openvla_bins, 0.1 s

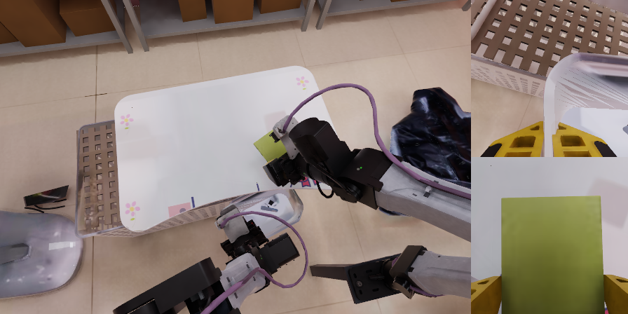R 114 -2 662, -36 -15 92, 79 -57 21, 73. L 2 179 762, -24 -36 90, 85 -52 1, 2. Camera 714, 0 -36 -93

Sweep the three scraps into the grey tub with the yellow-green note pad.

128 128 128 128 128 128 87 125 138 124 127 129 135 0
